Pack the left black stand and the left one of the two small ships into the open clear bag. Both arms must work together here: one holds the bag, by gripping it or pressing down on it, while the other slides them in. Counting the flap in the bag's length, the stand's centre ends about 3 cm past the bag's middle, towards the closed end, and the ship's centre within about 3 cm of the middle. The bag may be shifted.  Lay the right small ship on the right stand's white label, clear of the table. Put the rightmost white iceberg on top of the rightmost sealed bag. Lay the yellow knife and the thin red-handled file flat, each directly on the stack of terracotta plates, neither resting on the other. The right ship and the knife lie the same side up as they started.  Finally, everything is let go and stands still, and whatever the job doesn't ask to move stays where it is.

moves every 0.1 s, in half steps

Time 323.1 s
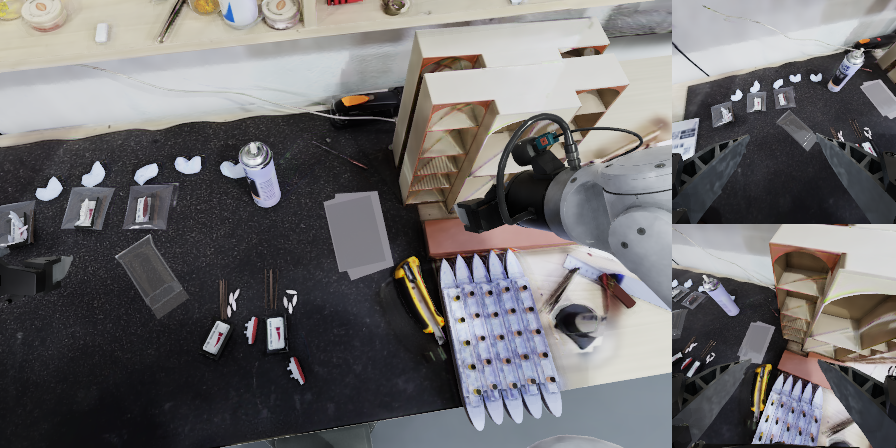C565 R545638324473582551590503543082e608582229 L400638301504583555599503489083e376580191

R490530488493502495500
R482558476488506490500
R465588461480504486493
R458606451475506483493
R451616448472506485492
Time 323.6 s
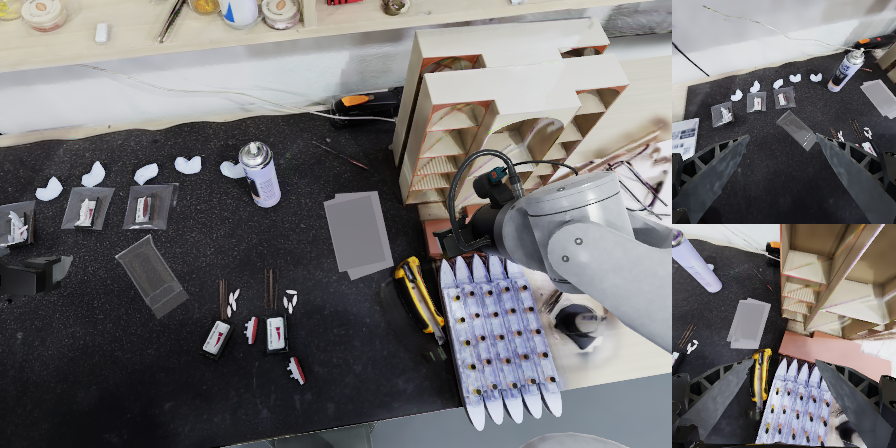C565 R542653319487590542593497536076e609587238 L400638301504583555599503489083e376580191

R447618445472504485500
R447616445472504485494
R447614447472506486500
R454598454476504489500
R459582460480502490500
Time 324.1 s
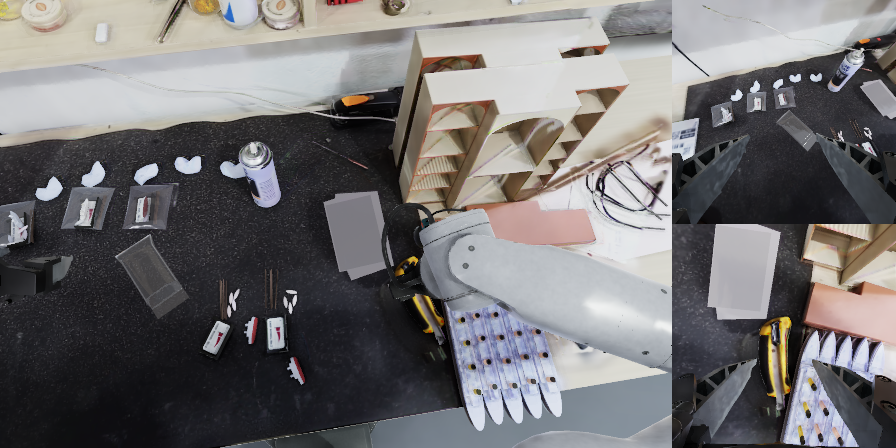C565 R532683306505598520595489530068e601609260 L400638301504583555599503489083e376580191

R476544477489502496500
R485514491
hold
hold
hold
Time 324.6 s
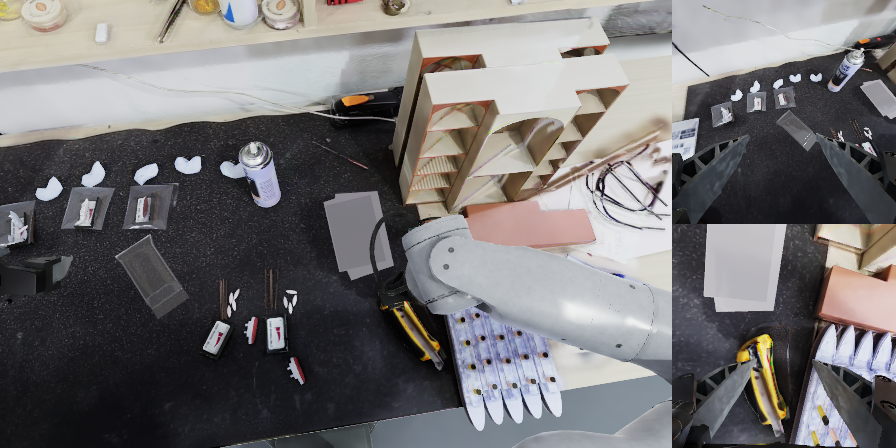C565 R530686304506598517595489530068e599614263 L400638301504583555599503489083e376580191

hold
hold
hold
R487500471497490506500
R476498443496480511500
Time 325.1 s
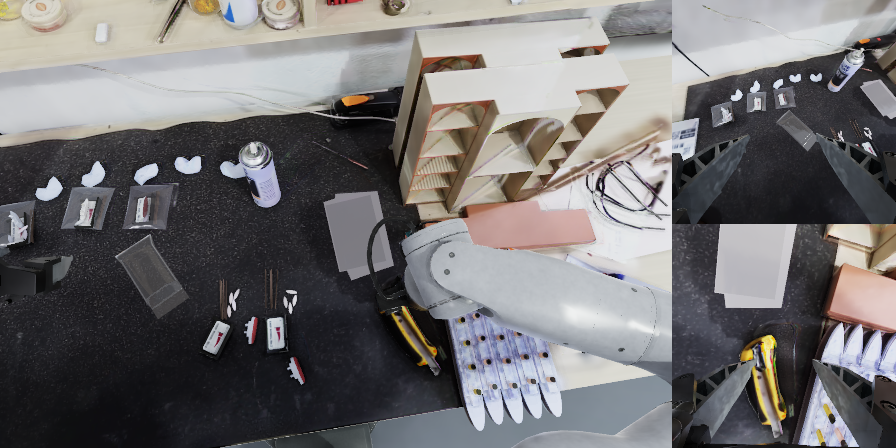C565 R527686301501599516593493535068e599613262 L400638301504583555599503489083e376580191

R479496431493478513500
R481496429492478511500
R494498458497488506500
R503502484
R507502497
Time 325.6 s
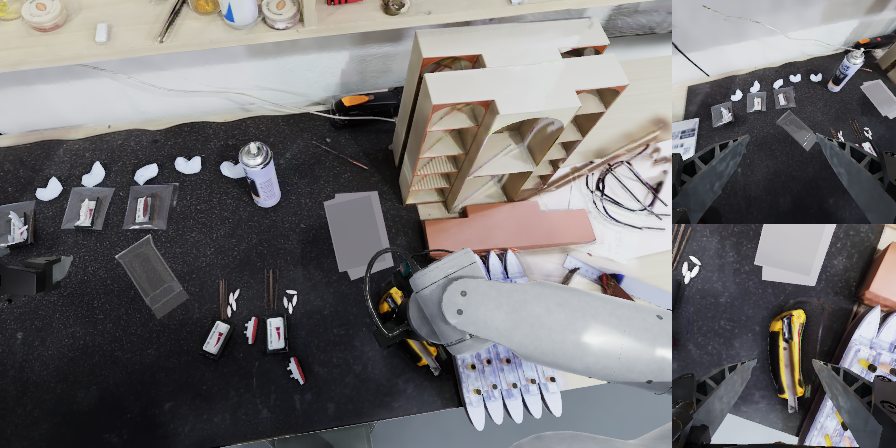C565 R524685290493599512589501546068e602609257 L400638301504583555599503489083e376580191

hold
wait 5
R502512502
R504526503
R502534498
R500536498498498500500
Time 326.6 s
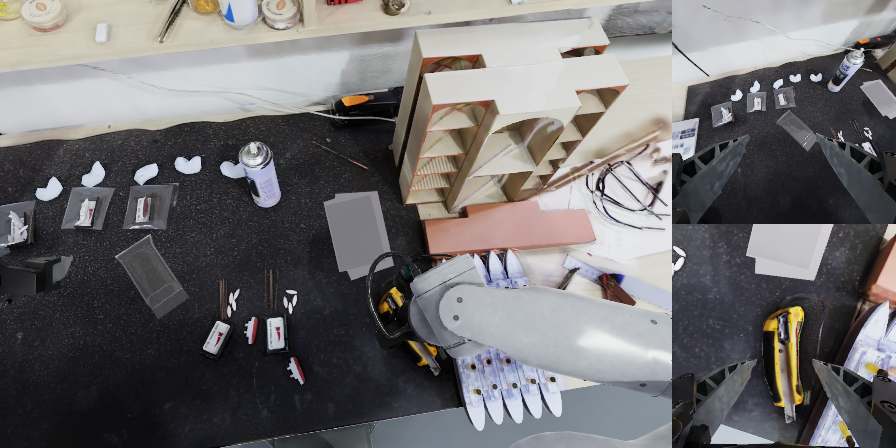C565 R525690291493599513589500546068e602610257 L400638301504583555599503489083e376580191

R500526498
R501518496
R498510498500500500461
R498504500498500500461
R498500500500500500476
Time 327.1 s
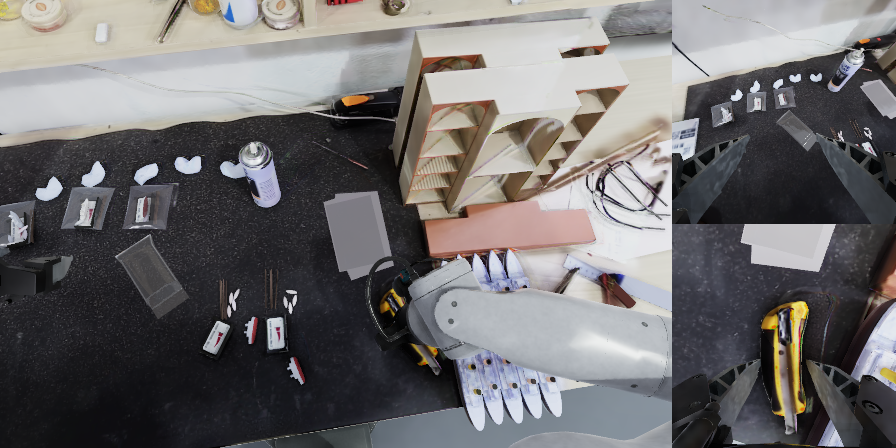C565 R525693291494599512589500546053e602612257 L400638301504583555599503489083e376580191

R498500502500500500477
R498500500500500500477
R498500500500500500477
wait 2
R498486500
R498470500
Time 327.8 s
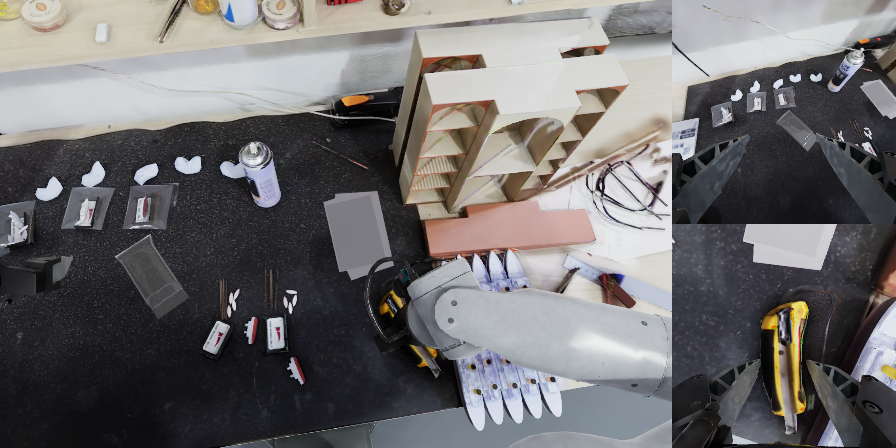C565 R525692290493599511589501546053e602611257 L400638301504583555599503489083e376580191

R501460506
R502460509
R503474507
R503490507
R503496505
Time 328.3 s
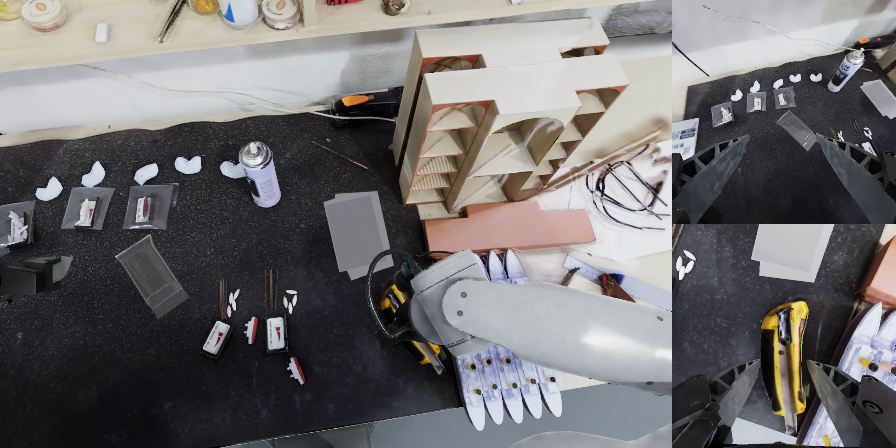C565 R525686290493599512589500546053e603608256 L400638301504583555599503489083e376580191

R501498504
R501498504
R502498502
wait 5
R520478512500486500490
R539456522500474500490
R570450548502466498490
R589460556513464507490
R570474540509482504490
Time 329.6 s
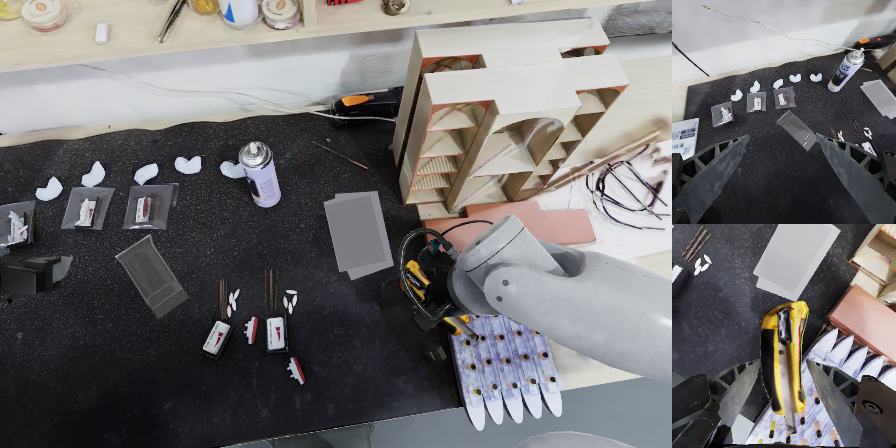C565 R534677299486598515574500567053e607595248 L400638301504583555599503489083e376580191

R545488511496488497490e501430494
R525504495486496487490e485430548
R544510517484476489490e478410553
R578510548487454491490e460364562
R608510574489438492490e443348573
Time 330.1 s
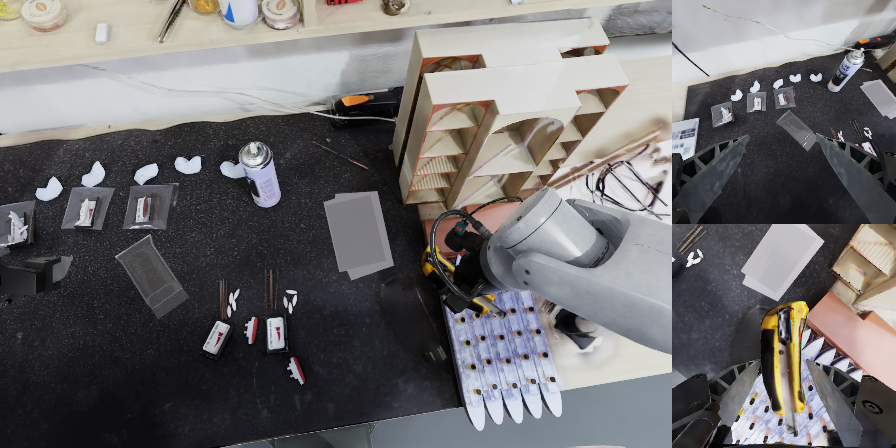C565 R545675306485598514566500575053e605580249 L400638301504583555599503489083e376580191

R630506584490428490490e436368577
R645508585490424488490e438408578
R654510580492426486490e449450576
R648520569494440489490e462490568
R627528561497454493490
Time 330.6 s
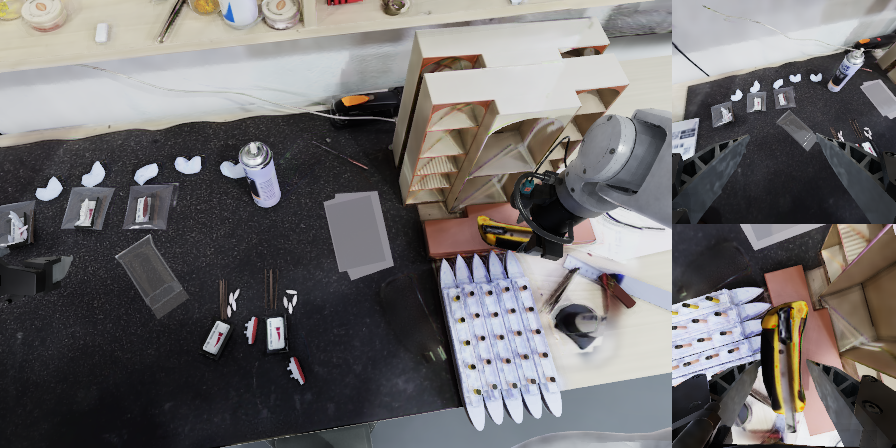C565 R575676326485599503514499599053e595566264 L400638301504583555599503489083e376580191

R604534551497462495490
R591536546496466497490
R557540529496478497490
R536544515496490497490
R514534503
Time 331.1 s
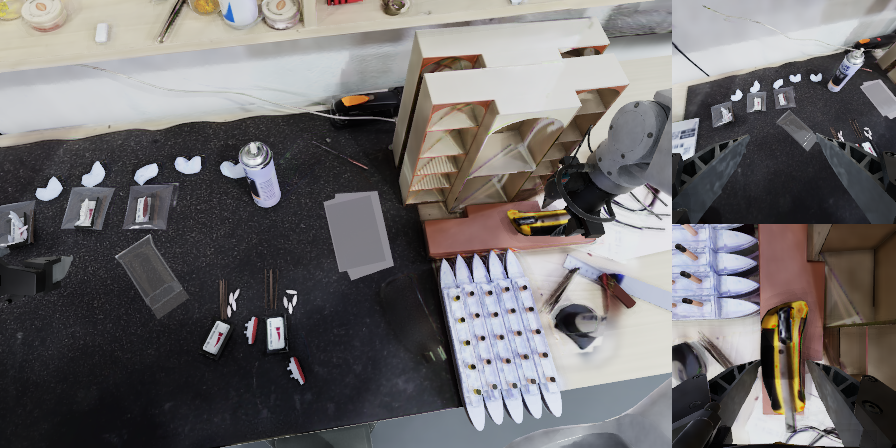C565 R590683336486599499491500600053e591573275 L400638301504583555599503489083e376580191

R507526497
R501514496500500500514
R500506498500500500511
R500502498498500500508
hold
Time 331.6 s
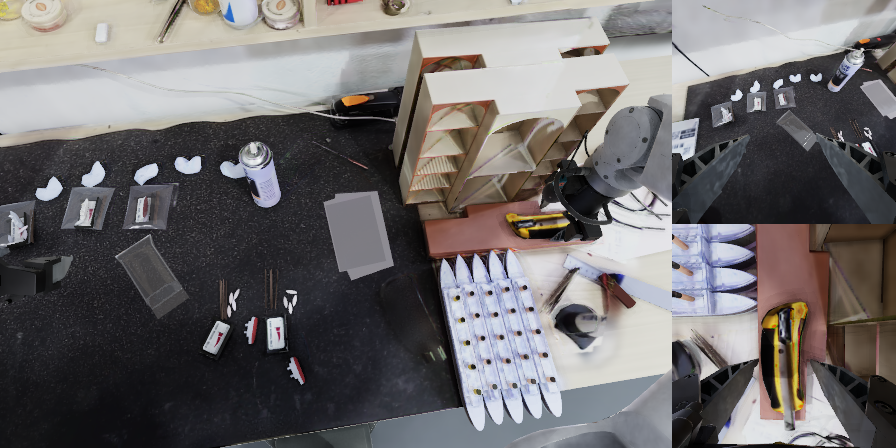C565 R590686336486599499491500600063e590575277 L400638301504583555599503489083e376580191

hold
R501502496
R501502496
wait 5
R496484499
R493466497502502500500
R465454491504512501488
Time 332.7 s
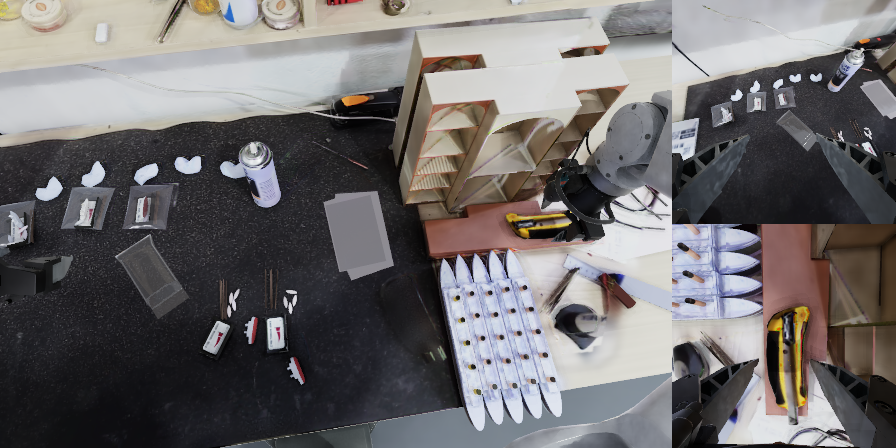C565 R589683334487599498494501600061e591573274 L400638301504583555599503489083e376580191

R438454482506520503488
R401464477509526506487
R381476475511534506492
R368488477509534508490
R368496485509532508493e498492498
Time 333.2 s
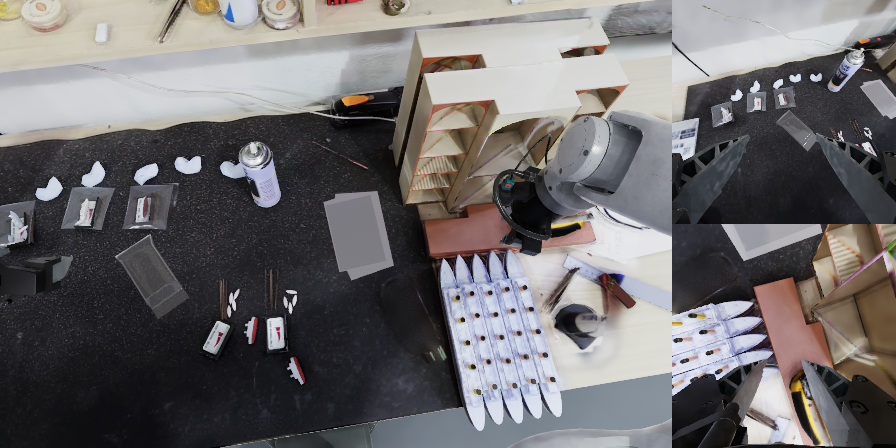C565 R563678329484598509524495597041e595567266 L400638301504583555599503489083e376580191

R368500487509532506491e493502513
R371504483506532503493
R368508487506530503493
R372514490506526503500
R380518510502514500500
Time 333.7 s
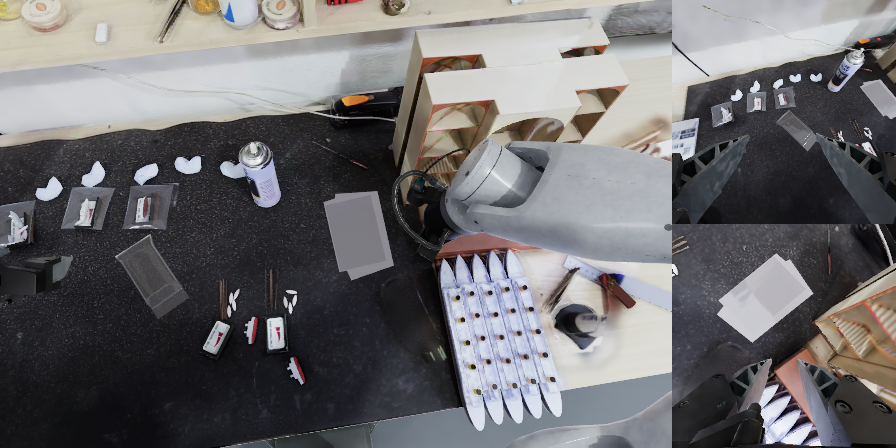C565 R530678329485597521552490585031e589571275 L400638301504583555599503489083e376580191

R388522531501506496500e402494595
R396522564503500493500e382494595
R402524577504492491500
R425522596504492491500
R444524603502494492500
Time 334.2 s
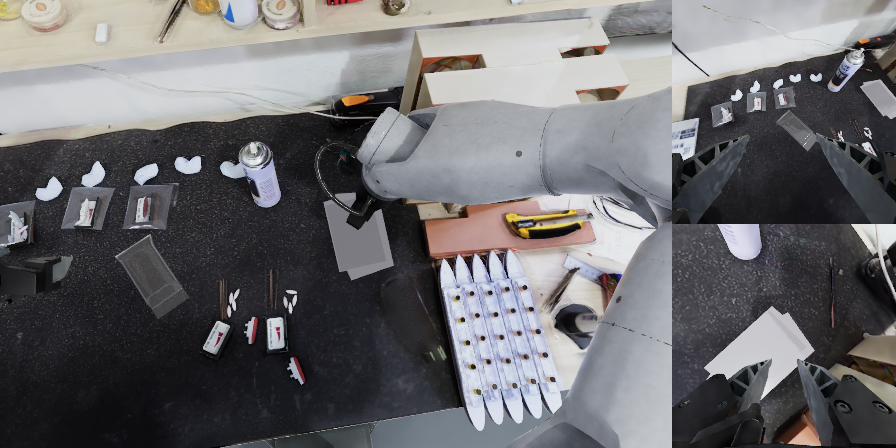C565 R507683347489597523552486584031e564573295 L400638301504583555599503489083e376580191

R467522618503496493500
R479522622503496493500e389530536
R486518607503498493500e397530527
R486510595506496491500
R490508551503498494500
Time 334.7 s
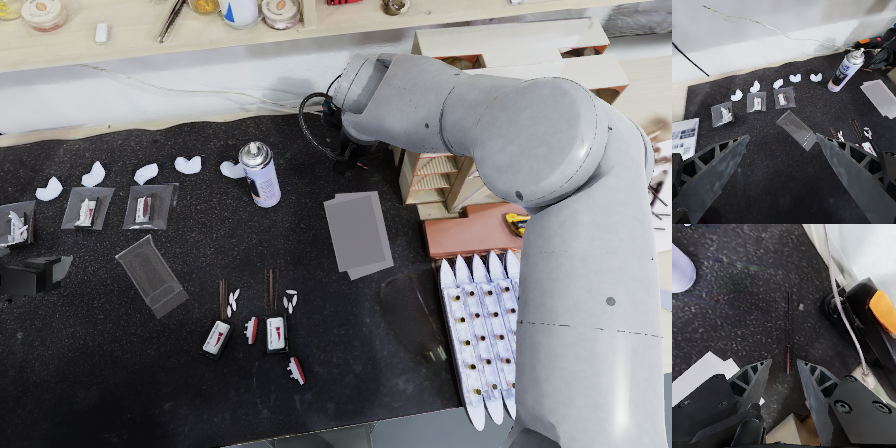C565 R503687373493597524549482585031e543581302 L400638301504583555599503489083e376580191

R497506516
hold
hold
hold
R497512504500498500483
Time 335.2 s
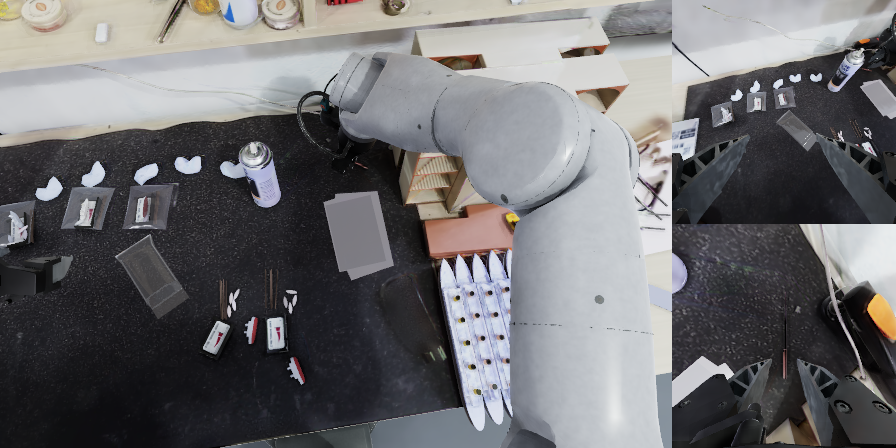C565 R503688374494597525549481585031e541582302 L400638301504583555599503489083e376580191

R495526507500496500483
R495528505500496500491
R497520504
R499512504e480500500
R500508502e478496500
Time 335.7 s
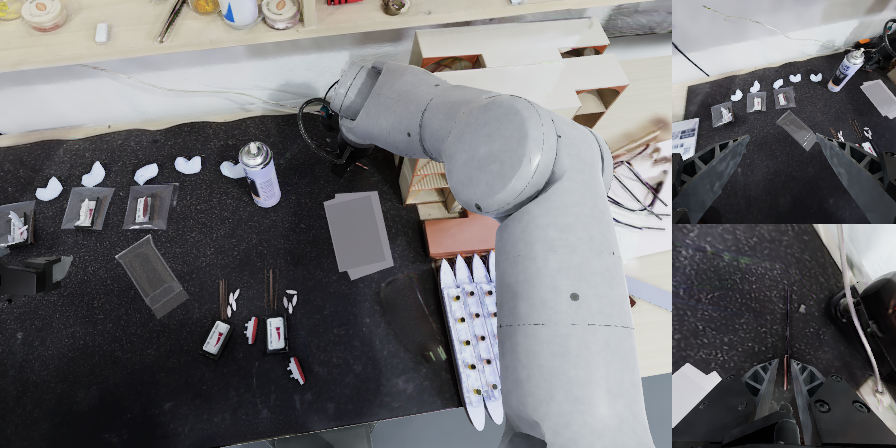C565 R502694375493597524548482586014e538586303 L400638301504583555599503489083e376580191

R499502504
R497500506
R497500504
R498504500
R498502502500500500485
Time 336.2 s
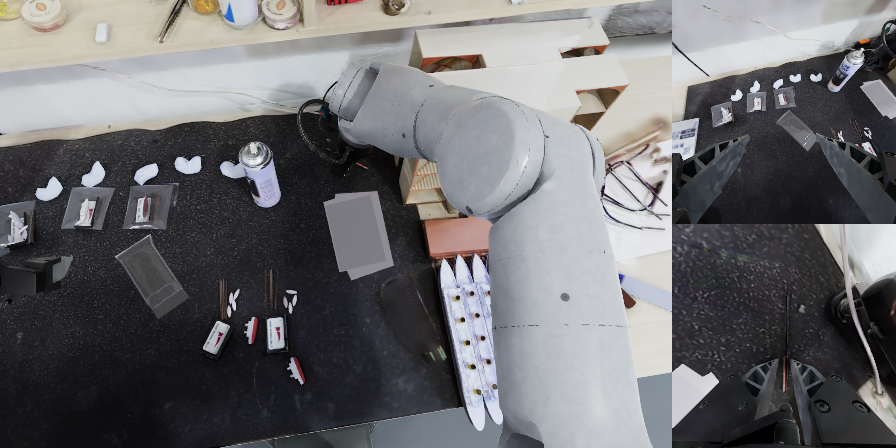C565 R502694375494597524547481586009e536586303 L400638301504583555599503489083e376580191

R498500502500500500485e490496500
Re490494498
hold
hold
hold
hold
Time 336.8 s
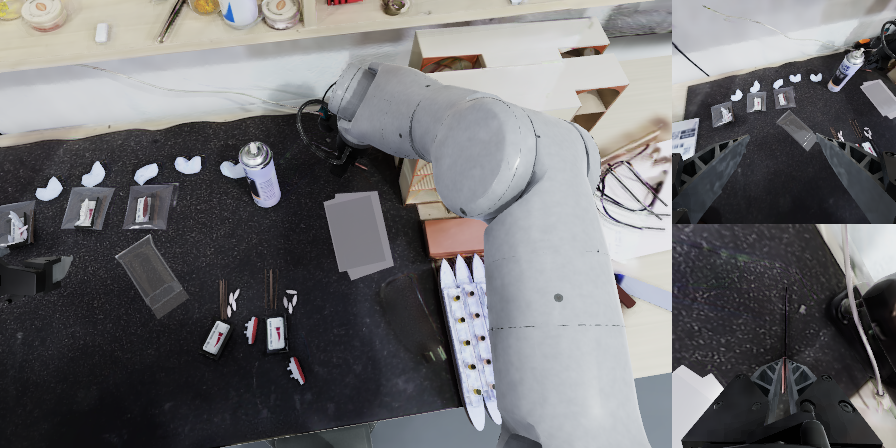C565 R502694375494597524547481586003e535586303 L400638301504583555599503489083e376580191

hold
hold
hold
R502484492
R503468484500496500497
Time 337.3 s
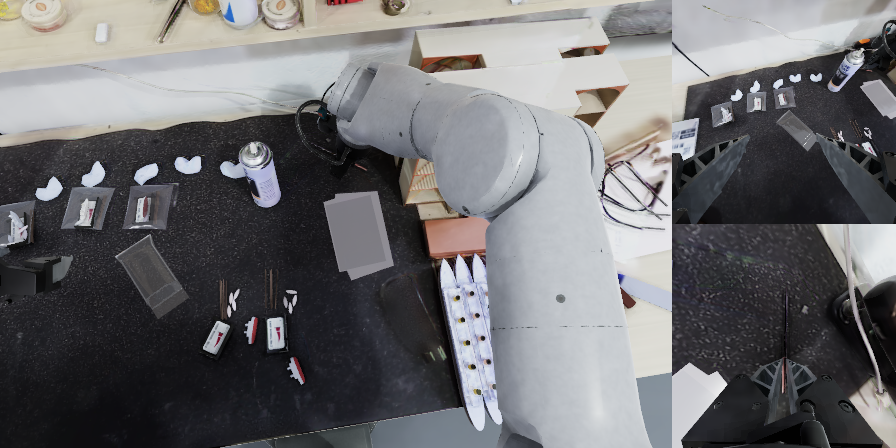C565 R502693374494597524547482587003e536583302 L400638301504583555599503489083e376580191

R507460452502490500497
R512462425502486500497
R514468393498482502497e540410471
R518470383500480500497e539412467
R535474382500480498497
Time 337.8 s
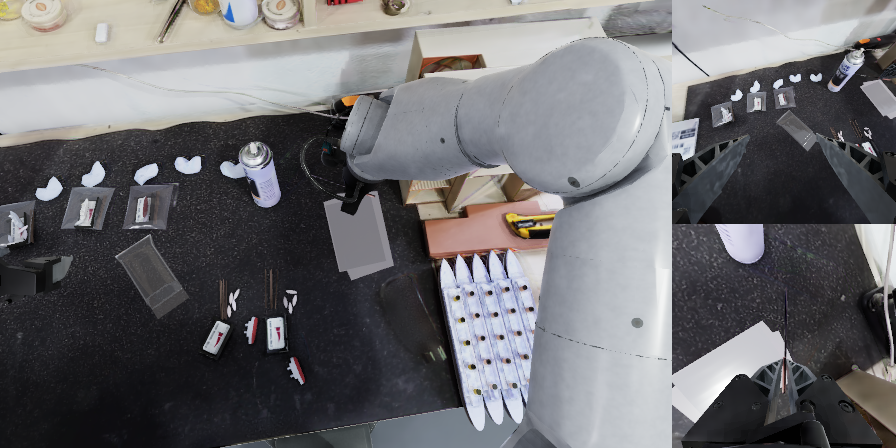C565 R505685350490597523532481593003e545564296 L400638301504583555599503489083e376580191

R546478389500478500497
R573482406500480500497
R592484416500480502497
R608488437500482502497
R612490448498482500497
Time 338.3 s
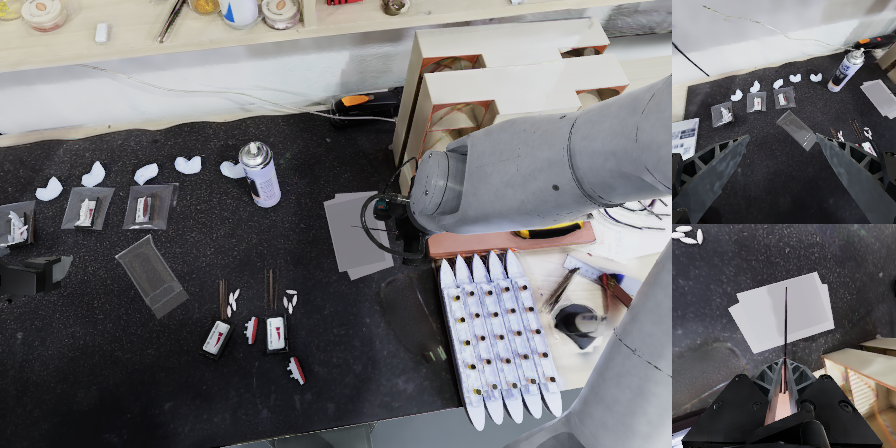C565 R523682330486597521513481597003e560553287 L400638301504583555599503489083e376580191

R618494478500482500498
R622498499500482502497
R626504514500484500497
R619508519502486500498
R589516515502492500498
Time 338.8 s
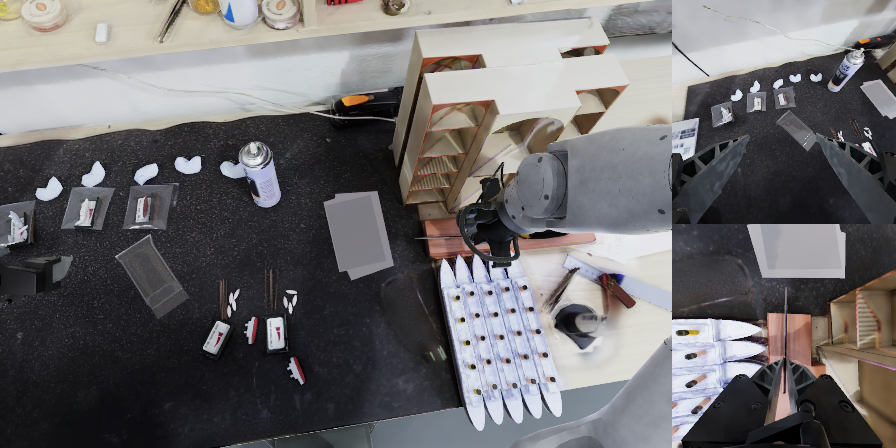C565 R555683329481597518494481598003e572552280 L400638301504583555599503489083e376580191

R563524510500498498498
R531526500
R515522497
R504514499500500502514
R500506500500500502514
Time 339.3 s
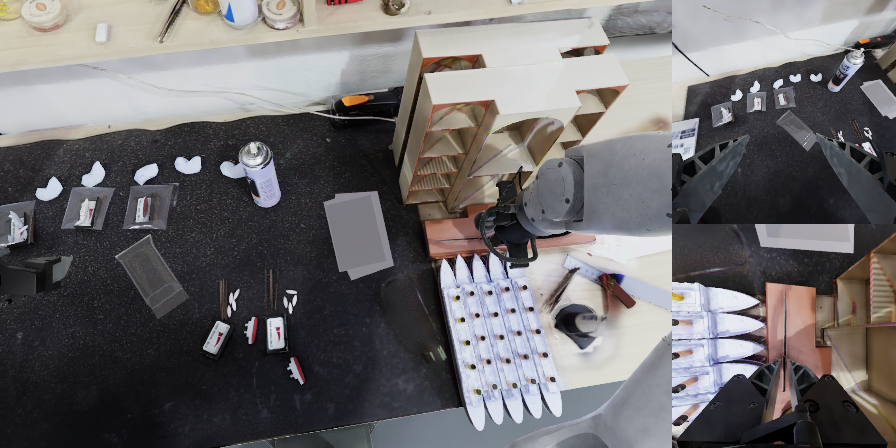C565 R561687329482597517493481598010e574556281 L400638301504583555599503489083e376580191

R500502500500500500510
hold
hold
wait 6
R492488498500502500500
R484476497500506500500
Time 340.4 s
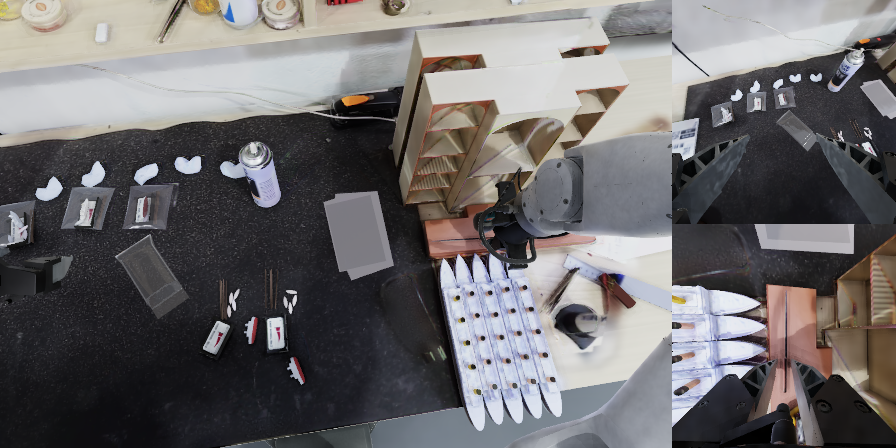C565 R560686329482597517495481598015e574555281 L400638301504583555599503489083e376580191

R454468495498514502516
R430470491496522501516
R401480483495528503517
R388490477495534503510
R388496458493534503505
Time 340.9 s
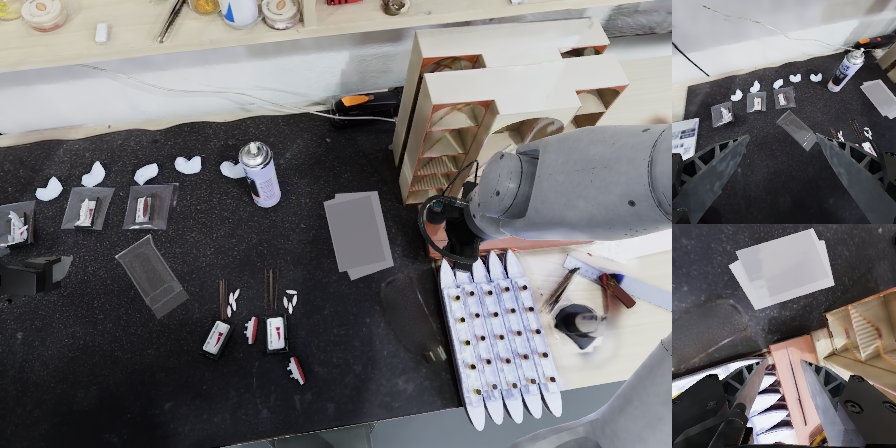C565 R539681325485597518523485596039e569551280 L400638301504583555599503489083e376580191

R395502443493532503500
R404506427493532503500
R411508414491534502500
R412508408491534502500
R411510410491532502500
